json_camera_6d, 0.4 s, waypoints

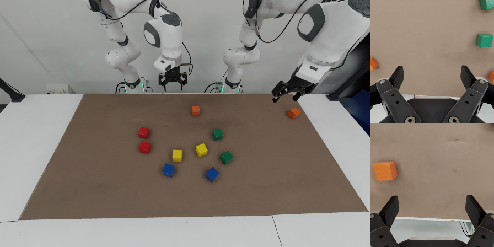R -65 -186 827, -2 59 81, -100 5 -7, 87. L 426 -99 645, 0 54 84, -100 7 -5, 88. Camera 792, 2 -58 -81
{"right": {"position": [-0.065, -0.186, 0.827], "rotation": [0.084, 0.805, -0.587, -0.996, 0.054, -0.070], "gripper": 0.087}, "left": {"position": [0.426, -0.099, 0.645], "rotation": [0.085, 0.841, -0.535, -0.996, 0.071, -0.046], "gripper": 0.088}}

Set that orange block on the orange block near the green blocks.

{"right": {"position": [-0.142, -0.228, 0.778], "rotation": [0.105, 0.810, -0.577, -0.994, 0.074, -0.077], "gripper": 0.088}, "left": {"position": [0.427, -0.099, 0.645], "rotation": [0.085, 0.841, -0.535, -0.996, 0.071, -0.046], "gripper": 0.088}}
